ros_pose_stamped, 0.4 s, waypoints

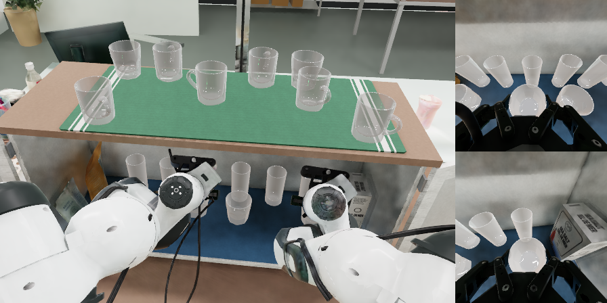R 602 -230 124, 71 -13 -70, -17 -99 1, 79. L 613 121 132, 71 -3 -71, -4 -100 0, 80. Camera -177 1 903, 79 3 -61, 6 -100 2
right_pose: {position: {x: 0.6023, y: -0.2302, z: 0.1245}, orientation: {x: 0.918, y: -0.075, z: 0.387, w: 0.039}}
right_gripper: {position: 0.0792}
left_pose: {position: {x: 0.6128, y: 0.1215, z: 0.1316}, orientation: {x: 0.923, y: -0.018, z: 0.384, w: 0.008}}
left_gripper: {position: 0.0802}

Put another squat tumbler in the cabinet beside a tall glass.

right_pose: {position: {x: 0.6108, y: -0.2273, z: 0.1090}, orientation: {x: 0.919, y: -0.073, z: 0.387, w: 0.034}}
right_gripper: {position: 0.0386}
left_pose: {position: {x: 0.6285, y: 0.1125, z: 0.1091}, orientation: {x: 0.920, y: -0.023, z: 0.392, w: 0.010}}
left_gripper: {position: 0.0404}
